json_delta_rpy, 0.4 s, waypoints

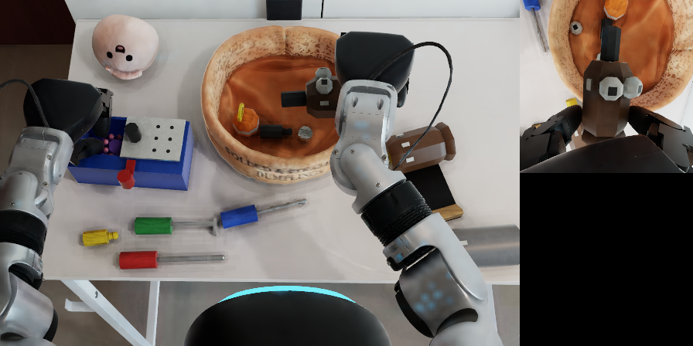R 430 -77 116, 10 5 -99, 99 11 10, 48, tips -17 56 129, -18 113 126, -50 44 58. L 396 254 53, 5 -8 -100, 95 -30 7, 4, tips 6 79 119, 8 89 125, 46 41 54. Camera 1 3 849, 40 4 -92, 3 -100 -3

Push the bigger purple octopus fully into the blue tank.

{"right": {"position": {"x": 0.1, "y": -0.1, "z": 0.0}, "grip": 0.00, "thumb": {"thumb_x": 0.0, "thumb_y": 0.3, "thumb_z": -0.1}, "index": {"index_x": -0.1, "index_y": 0.2, "index_z": 0.0}, "middle": {"middle_x": 0.0, "middle_y": 0.0, "middle_z": -0.1}}, "left": {"position": {"x": -1.1, "y": -8.4, "z": -0.3}, "rotation": {"roll": 0.0, "pitch": 0.1, "yaw": -0.1}, "grip": 0.01, "thumb": {"thumb_x": 0.2, "thumb_y": -0.8, "thumb_z": 0.3}, "index": {"index_x": 0.2, "index_y": 0.9, "index_z": 0.4}}}
